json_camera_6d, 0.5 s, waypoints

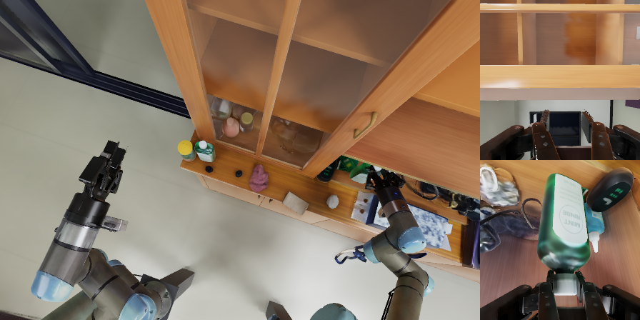R 503 30 1157, -5 -71 70, -100 5 -2, 30. L -279 -23 707, 33 -91 24, -1 25 97, 45. Camera 1363, 0 -25 -97
{"right": {"position": [0.503, 0.030, 1.157], "rotation": [0.021, 0.699, 0.715, -0.999, 0.050, -0.019], "gripper": 0.030}, "left": {"position": [-0.279, -0.023, 0.707], "rotation": [0.944, 0.320, -0.075, -0.007, 0.249, 0.968], "gripper": 0.045}}

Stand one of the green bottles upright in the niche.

{"right": {"position": [0.564, 0.005, 1.215], "rotation": [0.047, 0.699, 0.713, -0.994, 0.104, -0.036], "gripper": 0.000}, "left": {"position": [-0.279, -0.023, 0.707], "rotation": [0.945, 0.320, -0.075, -0.008, 0.250, 0.968], "gripper": 0.045}}
